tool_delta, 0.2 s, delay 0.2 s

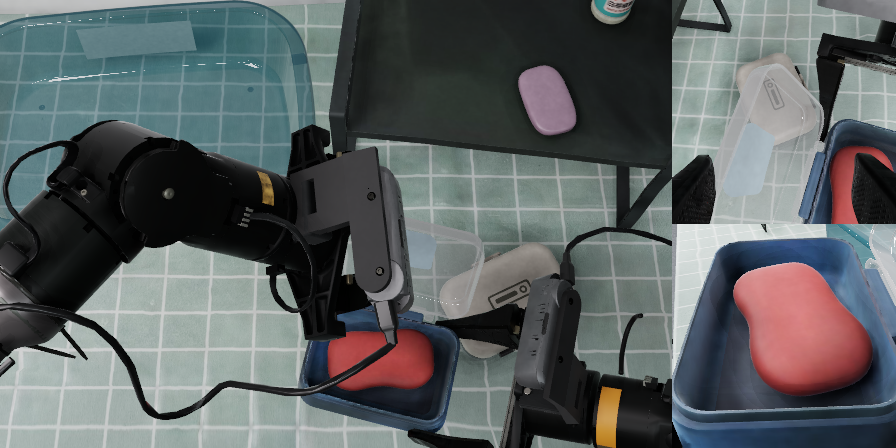R 86 738 161, -89 39 24, 27 1 96, 88. L 35 605 229, 65 75 11, 8 8 -99, 57. Camera 890, 0 93 38, 100 0 0

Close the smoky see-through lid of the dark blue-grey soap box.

R500500500500500500459 L500487502497499502499
